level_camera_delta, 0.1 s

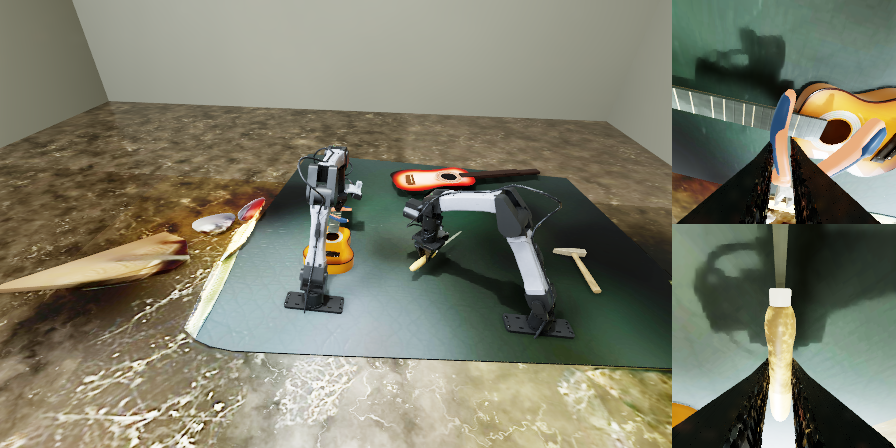R 330 856 999, 2 100 -2, 68 -2 -73, 23. L 6 785 1235, 1 100 4, 9 4 -99, 19. Camera 914, 0 57 82, 100 0 0

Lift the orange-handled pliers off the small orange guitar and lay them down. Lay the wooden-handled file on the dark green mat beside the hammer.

R505487497501500500477 L498501488495500501481
